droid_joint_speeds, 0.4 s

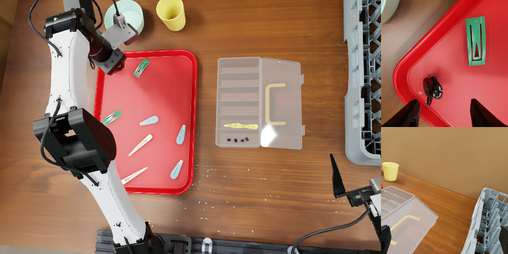R joints -2 2 2 0 -21 -13, 237 -194 206, 94 34 -2, 34 -92 22, 94. L joints 16 139 127 -71 -1 57, 483 380 83, 11 4 -99, -66 -75 -11, 45. Camera 149 3 869, 19 19 -96, 5 -98 -18

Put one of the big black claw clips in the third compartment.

[0.00, 0.00, 0.00, 0.00, 0.00, 0.00, 0.00, 0.05, 0.12, 0.17, -0.05, 0.00, 0.01, 0.51]
